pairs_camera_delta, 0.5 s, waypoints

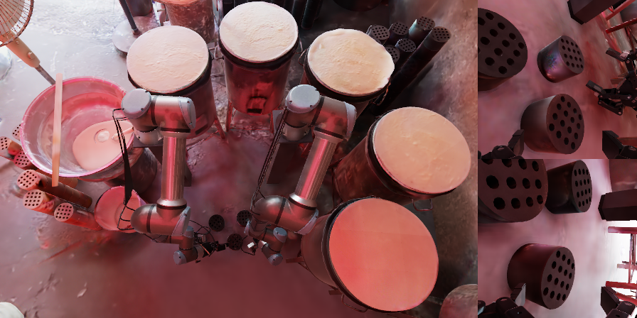R 63 402 1694, -44 -43 79, -31 -75 -58, 88. L -93 507 1639, 71 -2 70, 70 -11 -71, 87. Camera 1834, 0 -37 -93

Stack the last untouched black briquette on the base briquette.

R: position x=+0 y=-1 z=+0 | L: position x=-81 y=+10 z=+1 rotation rx=+16.1 ry=-8.1 rz=+28.1 grip=+1
